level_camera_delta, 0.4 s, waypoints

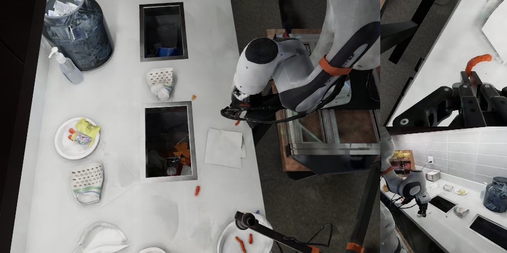R 158 848 373, 0 100 0, -82 0 -57, 9. Camera 904, 0 93 36, 100 0 0

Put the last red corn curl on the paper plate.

R497488341458518482499
